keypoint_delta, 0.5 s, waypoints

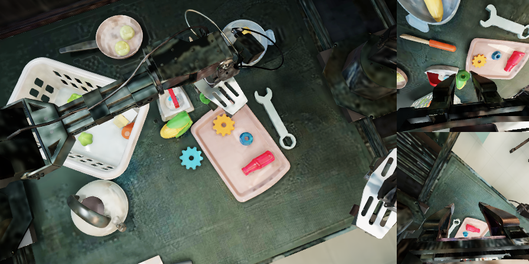R 320 586 -11, 16 98 -7, -52 3 -85, 62. L 18 614 193, -1 100 0, 67 0 -74, 32. Camera 701, 0 98 19, 100 0 0

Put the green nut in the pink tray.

R500500500502500504498500496 L543513416489500513507499485
